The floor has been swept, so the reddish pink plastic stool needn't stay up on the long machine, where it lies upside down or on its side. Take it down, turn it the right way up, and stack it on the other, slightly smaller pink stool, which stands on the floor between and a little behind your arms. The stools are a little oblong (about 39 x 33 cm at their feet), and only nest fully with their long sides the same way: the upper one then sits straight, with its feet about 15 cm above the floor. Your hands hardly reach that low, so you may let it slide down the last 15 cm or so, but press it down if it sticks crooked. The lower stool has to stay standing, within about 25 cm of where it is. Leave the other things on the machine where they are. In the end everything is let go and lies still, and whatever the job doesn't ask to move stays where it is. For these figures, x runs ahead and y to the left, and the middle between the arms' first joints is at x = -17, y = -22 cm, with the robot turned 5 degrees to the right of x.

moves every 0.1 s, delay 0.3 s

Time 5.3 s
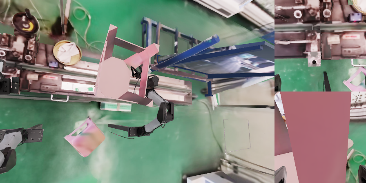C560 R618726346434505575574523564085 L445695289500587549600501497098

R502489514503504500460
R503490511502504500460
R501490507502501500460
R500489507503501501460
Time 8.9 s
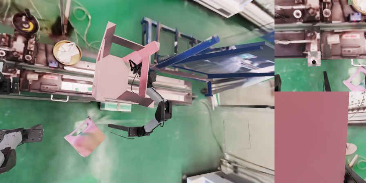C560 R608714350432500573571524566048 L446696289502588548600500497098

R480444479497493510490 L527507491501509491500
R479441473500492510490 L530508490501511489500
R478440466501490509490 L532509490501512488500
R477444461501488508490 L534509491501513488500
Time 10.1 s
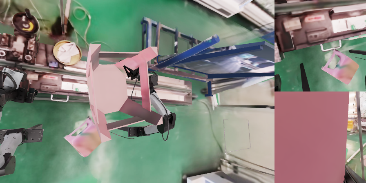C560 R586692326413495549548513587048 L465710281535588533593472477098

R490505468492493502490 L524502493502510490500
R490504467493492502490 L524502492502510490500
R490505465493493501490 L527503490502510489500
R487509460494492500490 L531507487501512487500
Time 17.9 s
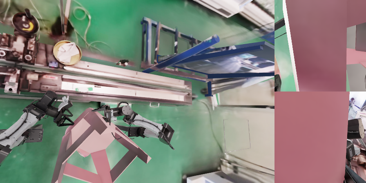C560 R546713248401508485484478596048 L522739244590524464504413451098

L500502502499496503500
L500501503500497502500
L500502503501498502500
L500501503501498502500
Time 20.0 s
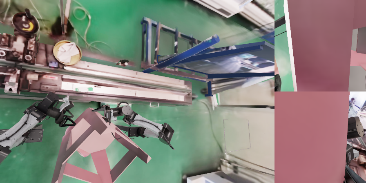C560 R546713248401508485484478596048 L524740243590525465505413451098

L510507498494496504500
L509508499495497504500
L509510499495497504500
L509510498496497504500
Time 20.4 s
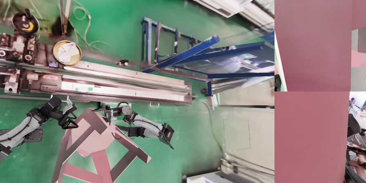C560 R546713248401508485484478596048 L529740240590525465503414449098

L511509497496498503500
L512509496496499503500
L514509496496499503500
L514509496497498503500
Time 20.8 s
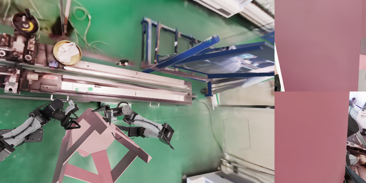C560 R546713248402508484483479596048 L532742239590525465505413450098

L513509497497498503500
L509508499497498503500
L508507499497498503500
L508505500498497502500
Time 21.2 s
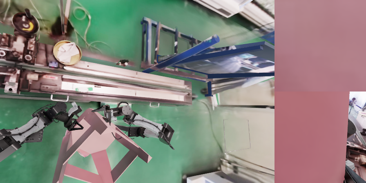C560 R546713248402508484483479596048 L536743237590525465505413451098

L509505500499498502500
L509505499
L509504500
L508502502499498501460
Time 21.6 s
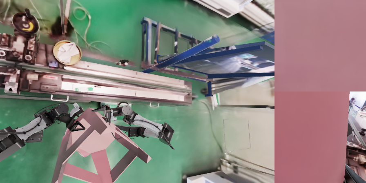C560 R546713248401508485484479596048 L538744236590526465507412452098

L506501504500498501460
L506495502500499498460
L506495502501499498460
L505496502500499499460
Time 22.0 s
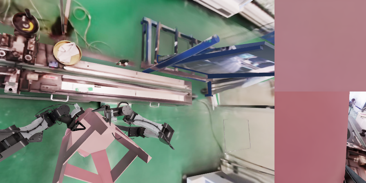C560 R546712248402508484483478596048 L539746235589528465509412453082

L505495503
L505495503
L505495503
L505495503
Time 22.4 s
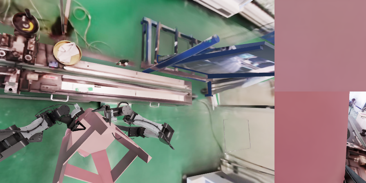C560 R546713248402508484483478596048 L539747235590528465509412453082

L505495503
L505495503
L505495503
L505495503
R501514500503501498490 L505486500500502496490
R502528500506501496490 L505477497500505493490
R503541501508501494490 L506467494500507490490
R503555501511501492490 L506458490500510487490
R504554501511501492537 L506459491499510487490
R504554501510501491537 L505460491499510487490
R505554500509501490530 L505460491499510487490
R507550497509500491500 L505460490500511487490
R507547496509499491500 L504460489501511487490
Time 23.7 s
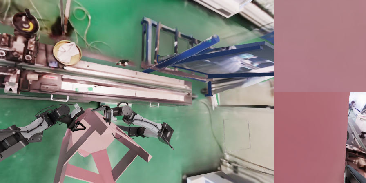C560 R545714249401507485484477596082 L539747235590528466510412454082

R508548495509499491500 L504460489501512486490
R508548495509498491500 L504459489501512486490
R521546498509498491500 L504459489501512486490
R535544501508498491500 L504459489501512486490
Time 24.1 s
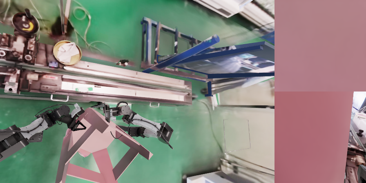C560 R545714250401507487486477596084 L539747236590528467511412455082

R548541502508498492500 L504459489501512486490
R553534501508496494500 L504459489501512486490
R552533497508495494500 L504459489501512486490
R551535495507494494500 L504459489501512486490
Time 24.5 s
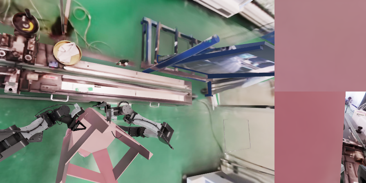C560 R551716252401508490488478597084 L539747236590528467511411455082

R551534493506493495500 L504461489501512487490
R552533493506493495500 L503465488501512488490
R540535490505492495500 L501476488500511491490
R535527494504491498500 L501486485501509496490
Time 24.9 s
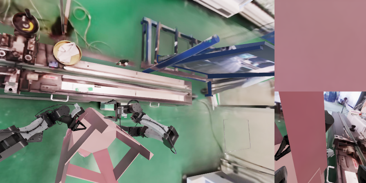C560 R565713256401507492491477597084 L540743236591525466507411454082

R533522499502490499500 L504492484503508498490
R537517504500490501500 L508492484506506499490
R527519497500490500500 L507490489507505497490
R526518497498489499500 L512489487512504498490
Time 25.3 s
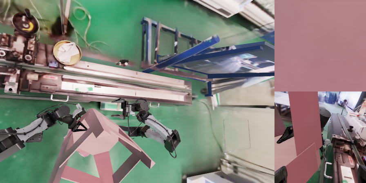C560 R576711260400505491490477597084 L541739233590521462501412453082

R528516501498489499500 L517490483517504498490
R522517501499491498500 L521492476523505499490
R512521495499492497500 L522493474527506499490
R505524491501493498500 L522493477529505499490
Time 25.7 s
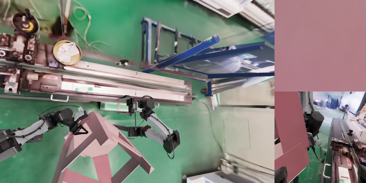C560 R585707264401500487487478597084 L544740228588529461504416446082

R504525493503496498500 L523491481530504498490
R504526495503497498500 L524489485530503497490
R503526497503498498500 L525488488529503497490
R503524496504498499500 L525489489529503497490
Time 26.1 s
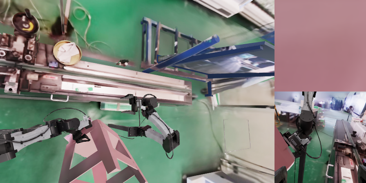C560 R588706264402500482483482597084 L549745216581548466505436424082

R503524497504498499500 L525492489528503498490
R503525497504498499500 L525497490528502499490
R503526497504498499500 L523500492528501500490
R503526497503498498500 L522500495529500499490
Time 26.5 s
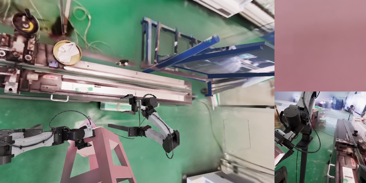C560 R588705264402500482482482597084 L552745210579557475502457410082

R503528497503498498500 L523497497529499498490
R503527497503498498500 L524493499530499496490
R503526497504498499500 L524489501530498495490
R503526497504498499500 L523485503530497493490
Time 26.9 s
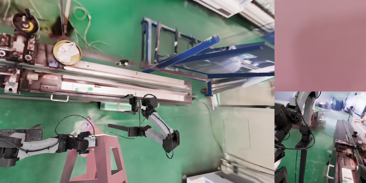C560 R588705264402500482482482597084 L555749204574565486496483401082

R503527497503498498500 L522483505531496493490
R503528497502498498500 L519481508532495492490
R503528497503498498500 L518479509532494491490
R503528497503498498500 L516477512533493490490
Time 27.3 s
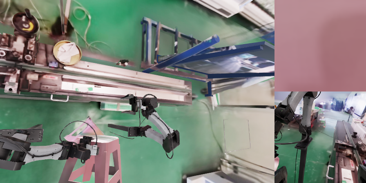C560 R588705263402499482482481597084 L558750198575566498490509401082

R503528497503498498500 L515474514534492489490
R503528497503498498500 L512473514535491489490
R503528497503498498500 L510473514536491489490
R503528497503498498500 L505478512536491491490
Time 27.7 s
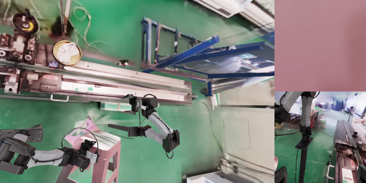C560 R588705263402499482482481597084 L560750194578562509484534407082

R503528497503498498500 L501483511537491493490
R503525497504499499500 L500489509538491494490
R503519496505499499500 L500493508539490494490
R502512497507499500500 L502495508539489494490
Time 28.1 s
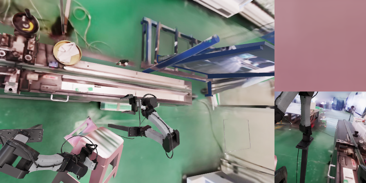C560 R588707264402500481481483597084 L560748189583553518481557420082

R502507497508500501500 L504496509540488494490
R502504497509500502500 L509497509541486493490
R502504498508500502500 L511497509542484492490
R502504498508500502500 L512503510543481493490
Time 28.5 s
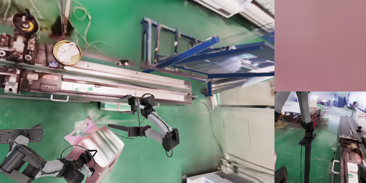C560 R588711263402502480480486597084 L561754180586544524477577441082

R501505497508500502500 L509509512544479495490
R501505497507500502500 L501504522536478497490
R501506497506500501500 L494508527534477499490
R501507497505500501500 L491509530532476499490
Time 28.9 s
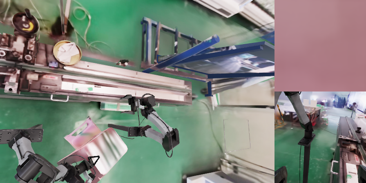C560 R588710263402501480480484597084 L569761171590530531483591462082

R501507497505500501500 L493510527530475498490
R501507497505500501500 L490510526528477500490
R501508497504500500500 L486504527524478501490
R501508497505500500500 L484503528522479501490
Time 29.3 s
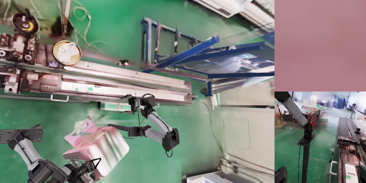C560 R588710263402501480481482596084 L572767170590522538486596476082

R501507497505500501500 L483502528520479501490
R501505497507500502500 L483504528519479501490
R501505498506500501500 L482506528518479502490
R501508498504500500500 L482507527518480502490
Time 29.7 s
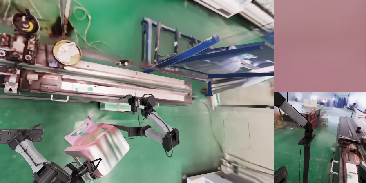C560 R588710263402501480480484597084 L573770169589517542489598484082

R501507498505500501500 L482507527517480503490
R501505497506500501500 L482507527517480503490
R501506498506500501500 L482505526516481503490
R501507498505500501500 L481504526515481503490
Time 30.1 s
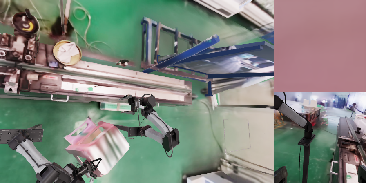C560 R588710263402501480480484597084 L573773169588515545490599488082

R501506498506500501500 L480502527514482503490
R501506498505500501500 L481500526514482502490
R501507498505500501500 L481500526514482502490
R501507497505500501500 L480501526514482503490
